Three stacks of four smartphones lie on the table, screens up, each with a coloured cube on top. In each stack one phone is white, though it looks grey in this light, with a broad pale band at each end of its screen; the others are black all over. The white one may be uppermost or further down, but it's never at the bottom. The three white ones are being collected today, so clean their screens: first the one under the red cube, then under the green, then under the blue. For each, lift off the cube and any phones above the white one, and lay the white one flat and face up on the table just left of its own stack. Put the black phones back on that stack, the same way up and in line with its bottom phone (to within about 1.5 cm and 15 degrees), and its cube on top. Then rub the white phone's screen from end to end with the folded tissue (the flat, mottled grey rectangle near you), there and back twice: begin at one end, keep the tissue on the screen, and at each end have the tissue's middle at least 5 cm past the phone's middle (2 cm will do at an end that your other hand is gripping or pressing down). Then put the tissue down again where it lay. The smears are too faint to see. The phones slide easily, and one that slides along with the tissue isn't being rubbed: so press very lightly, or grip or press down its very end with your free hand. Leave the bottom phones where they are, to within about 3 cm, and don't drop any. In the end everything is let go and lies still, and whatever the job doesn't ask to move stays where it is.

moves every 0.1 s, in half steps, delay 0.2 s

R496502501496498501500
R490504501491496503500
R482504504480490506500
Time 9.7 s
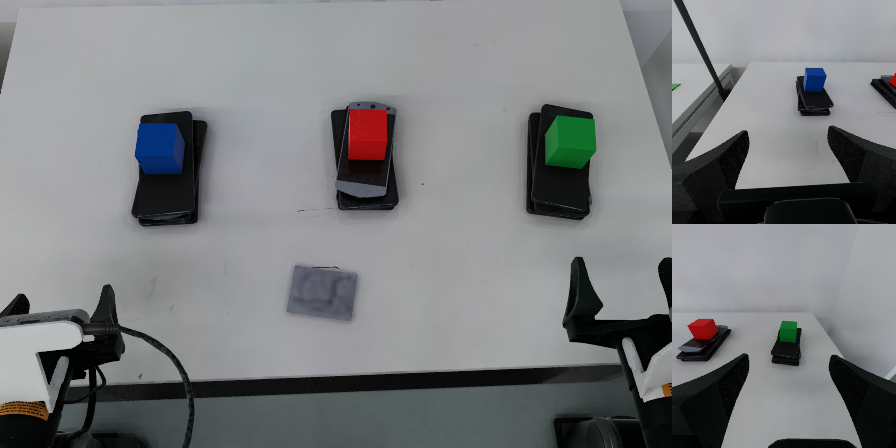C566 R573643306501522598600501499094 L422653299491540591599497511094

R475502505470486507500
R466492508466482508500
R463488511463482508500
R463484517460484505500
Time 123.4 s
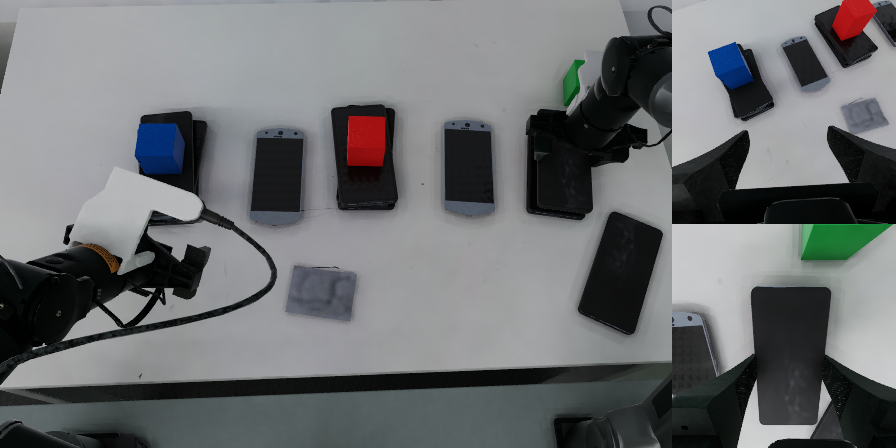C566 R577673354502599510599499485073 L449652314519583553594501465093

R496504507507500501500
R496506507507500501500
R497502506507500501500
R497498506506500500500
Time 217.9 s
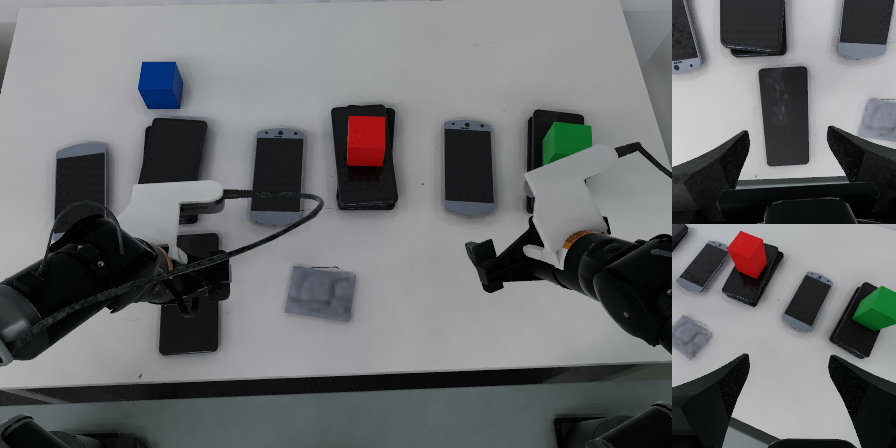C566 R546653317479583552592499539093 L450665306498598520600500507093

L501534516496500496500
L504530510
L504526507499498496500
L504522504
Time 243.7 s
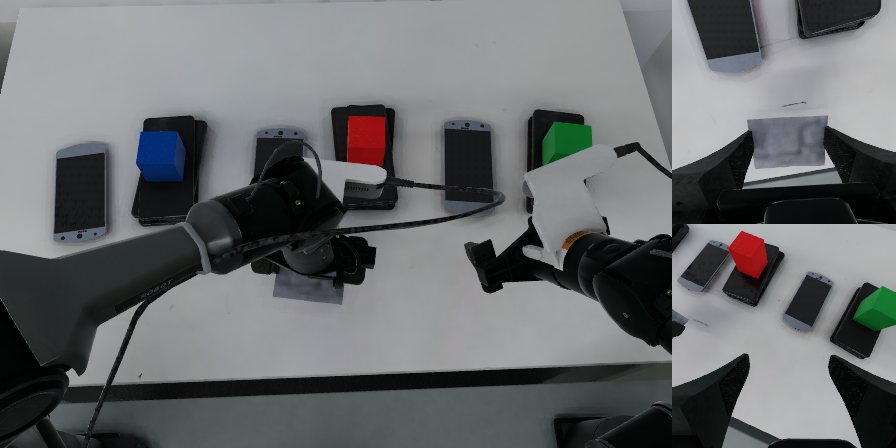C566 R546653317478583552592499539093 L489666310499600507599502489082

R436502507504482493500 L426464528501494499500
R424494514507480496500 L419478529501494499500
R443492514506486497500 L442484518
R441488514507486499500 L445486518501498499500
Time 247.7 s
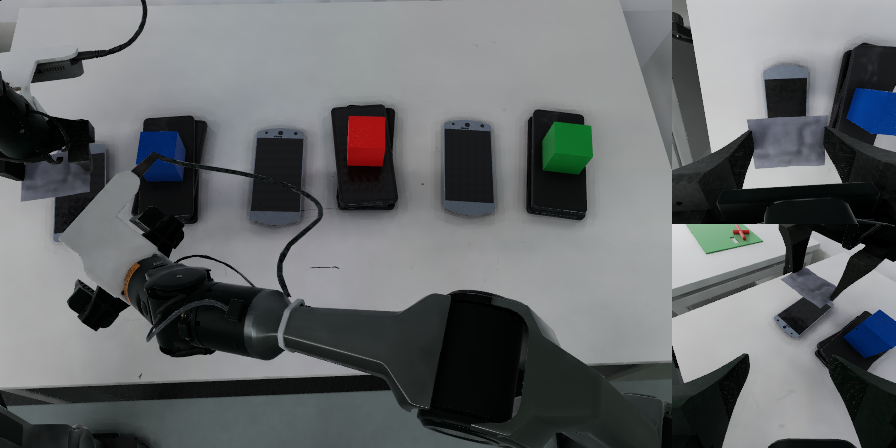C566 R428660314440565547557494582093 L408659342498600506599501517082

R422426495511494526500
R445418498511496523500
R458412511511498523500
R465404518511500523500
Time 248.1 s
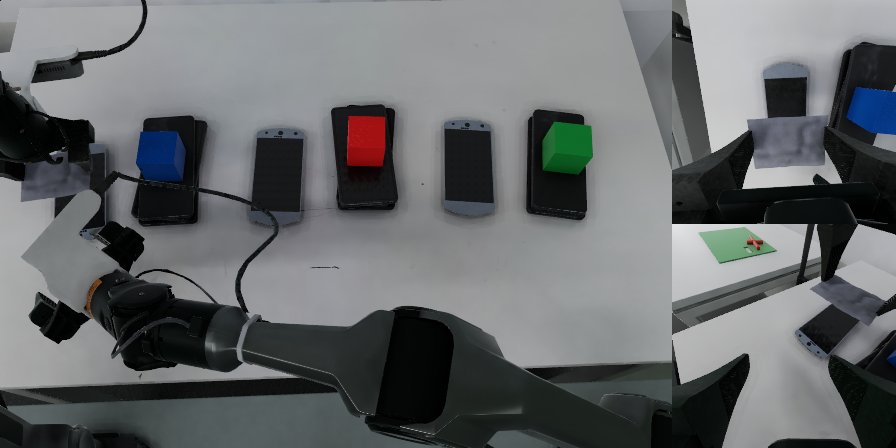C566 R415666312434560546555496584093 L408659342498600506599501517082

R467400524511500523500
R472398525510500521500
R479396527510500521500
R483394525510502518500
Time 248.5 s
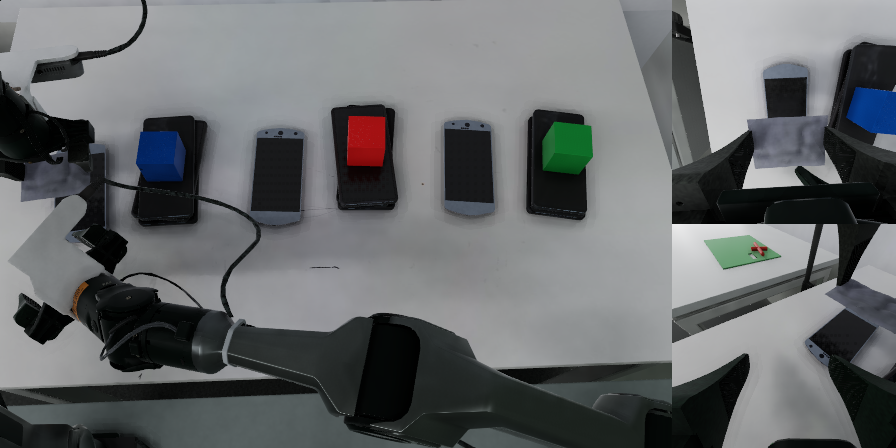C566 R408668313431556546554498584093 L408659342498600506599501517082

R486392525510502518500
R486390523510502518500
R486390523508500520500
R490388521510500518500
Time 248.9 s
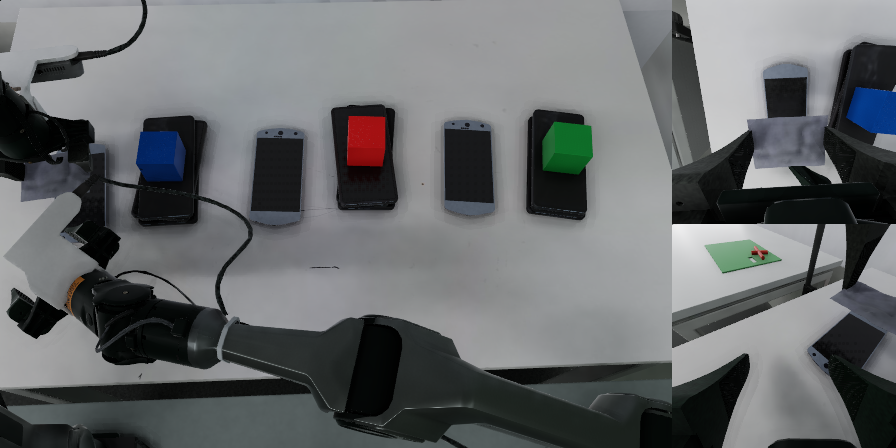C566 R406670315430554546554498584093 L408659342498600506599501517082

R494386520508502517500
R496382516508502517500
R499380513508502517500
R500380511508500517500
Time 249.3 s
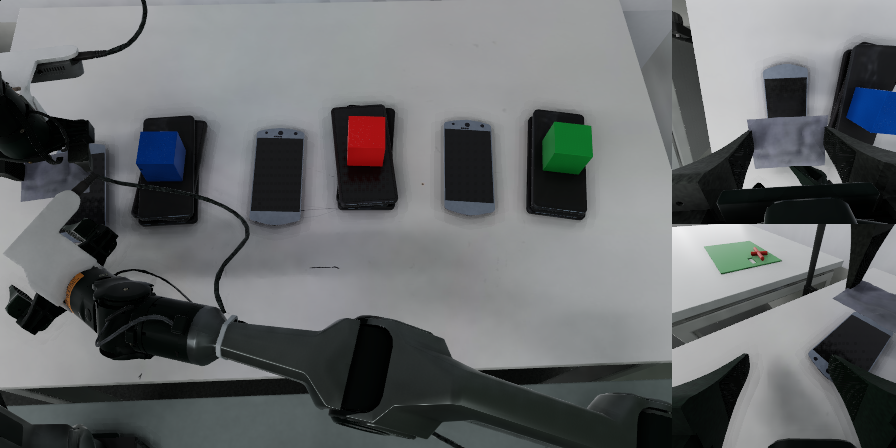C566 R404671316429553546554499584093 L408659342498600506599501517082

R500380511508500517500
R497386511510500516500
R496406507508500514500
R497438503506500509500
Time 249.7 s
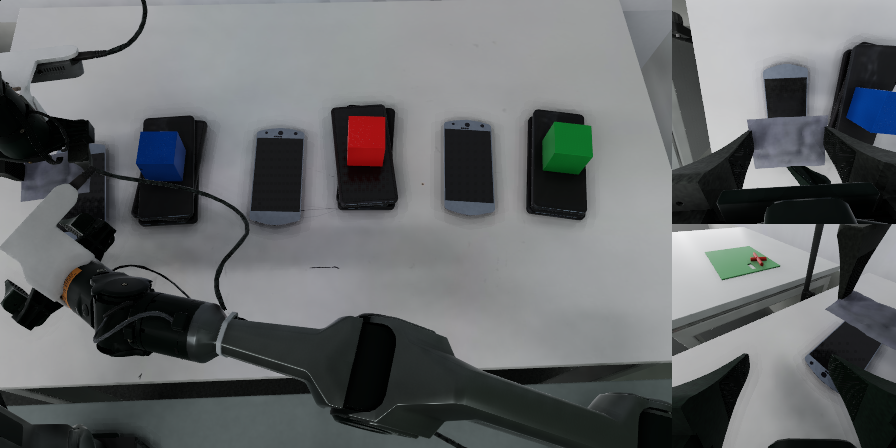C566 R404668317429552547554499584093 L408659342498600506599501517082

R500468500
R500490500
hold
hold
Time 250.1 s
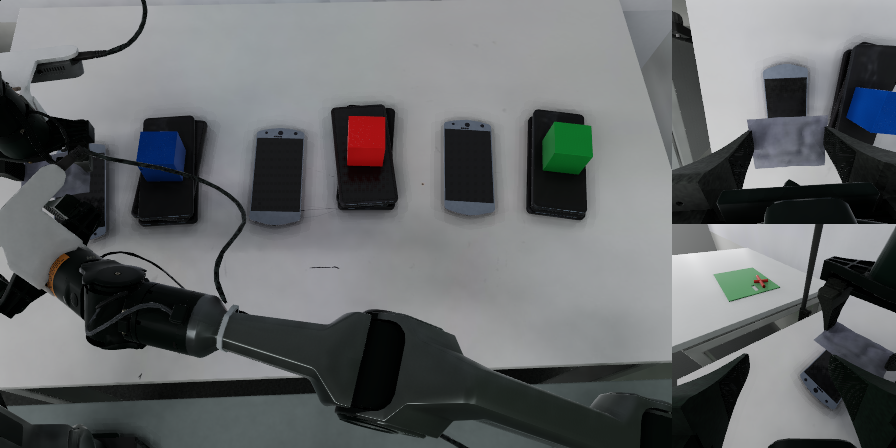C566 R403656318426546548554500584093 L408659342498600506599501517082

hold
R500504497
R500504497
R500504497
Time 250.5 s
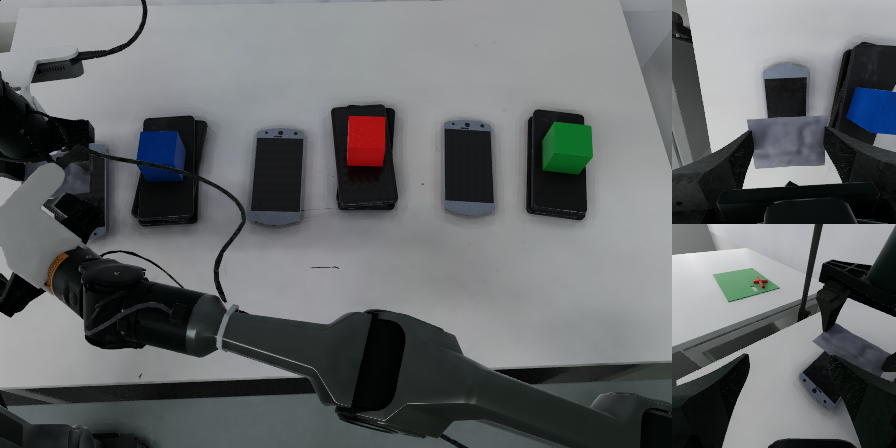C566 R403656318426546549555499584093 L408659342498600506599501517082

R500504497
R500504497
R500504497
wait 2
R499496499
R499496499
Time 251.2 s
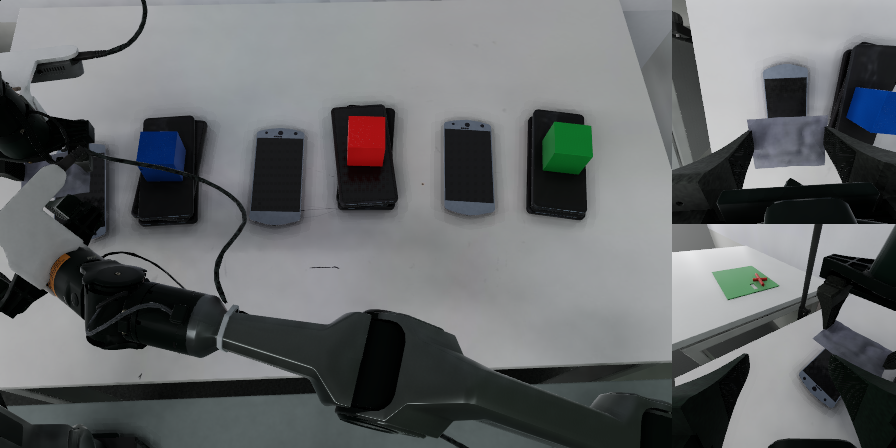C566 R403657318426547549555499584093 L408659342498600506599501517082

R499494499
R499496499
R499496499
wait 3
R499524496 L501520496
R499550493 L504540493503502500500
R499572496 L503556492
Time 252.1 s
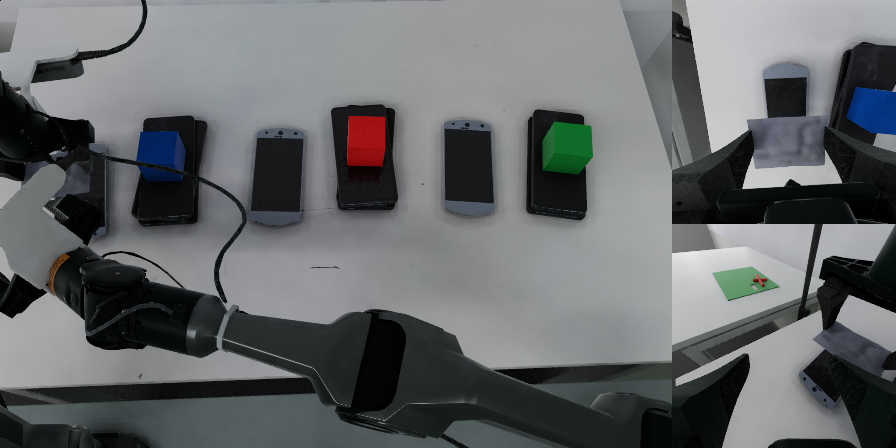C566 R403656318426547549555499584093 L408659342498600506599501517082

R500580497 L501562496
R500578500 L499558499
R503578503 L500556497
R504556504 L500544497
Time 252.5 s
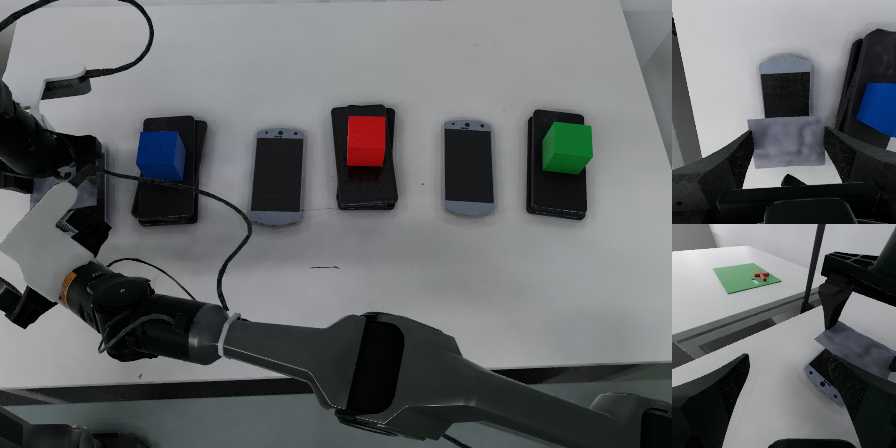C566 R403665317425545548554500584093 L409666340498600507599501516082

R507548507 L500538497
R508544506499504496500 L501536496
R510538507499506496500 L501532496
R513542507496506493500 L501530496
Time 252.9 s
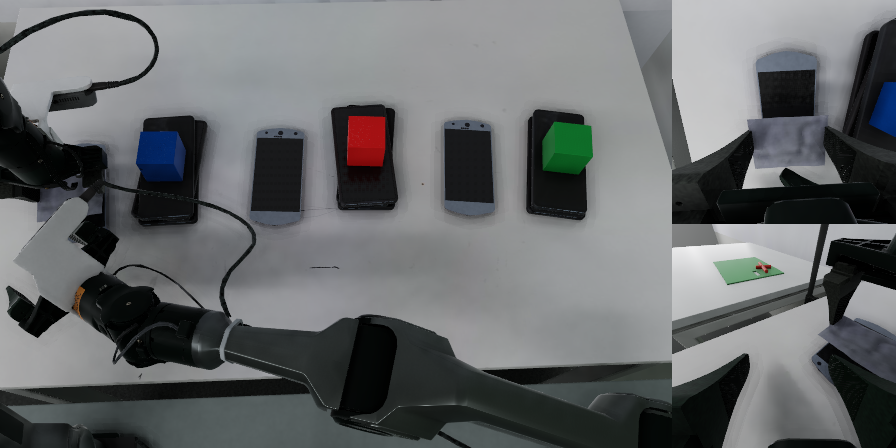C566 R402672316424544547552500585093 L409671339498600508599501516082

R514542509497506491500 L501528496
R515542510497506489500 L503528494
R515536510499506490500 L501526496
R515540510496508490500 L501524496
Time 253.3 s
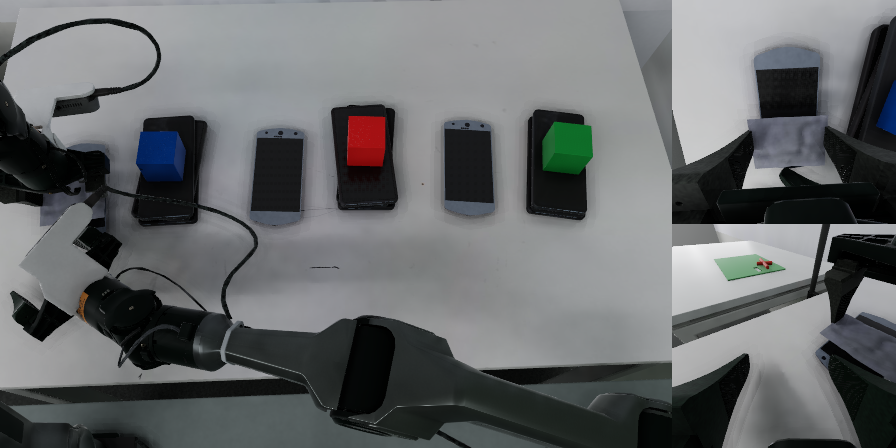C566 R403674315423545546552501586093 L409673339498600508599501516082

R518546510493508490500 L501522496
R518550510494508489500 L503522494
R520554509493510487500 L503522494
R520552509492510489500 L501520496
